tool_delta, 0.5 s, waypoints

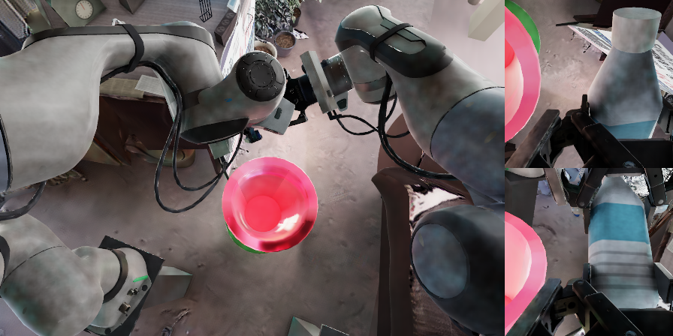R 29 628 402, -86 49 -17, -38 -37 85, 63. L -30 622 373, -12 92 36, -39 -38 84, 64. Camera 1041, 0 93 36, 100 0 0

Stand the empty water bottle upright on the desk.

R502500501501501500460 L498502503500500500460
